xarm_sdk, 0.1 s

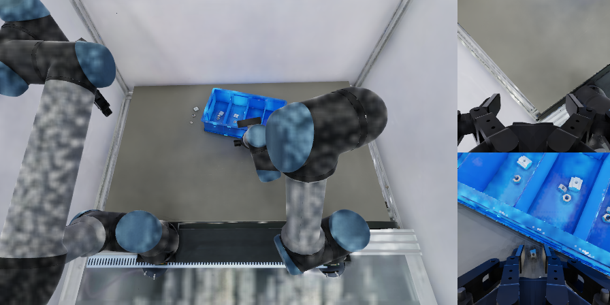R 417 -34 25, 45 9 -89, 19 -98 0, 26. L 314 409 415, 1 -2 -100, -64 -77 1, 85. Camera -150 12 967, 48 3 -88, 0 -100 -4
right.set_servo_cartesian([416.7, -33.8, 24.8, -180.0, -27.1, 11.1])
right.set_gripper_position(257)
left.set_servo_cartesian([313.6, 409.3, 415.1, 179.5, -0.8, -39.8])
left.set_gripper_position(849)

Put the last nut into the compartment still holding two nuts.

right.set_servo_cartesian([416.9, -33.8, 24.9, -180.0, -27.1, 11.2])
right.set_gripper_position(0)
left.set_servo_cartesian([313.6, 409.2, 415.4, 179.5, -0.8, -39.8])
